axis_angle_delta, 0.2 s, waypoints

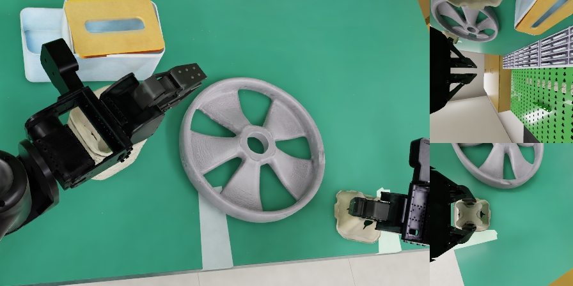R 395 -449 38, 35 -8 -93, -22 -98 1, 62. L 532 -36 263, 54 -84 0, 0 0 100, 14. Camera 149 203 887, 39 -35 -85, -13 -93 33

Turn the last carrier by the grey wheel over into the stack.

right position: 0.0 0.2 1.1; rotation: 0.19 0.01 0.98 0.2; gripper: 4.7
left position: 0.0 0.0 0.0; rotation: 0.00 0.02 -1.00 0.4; gripper: 1.4
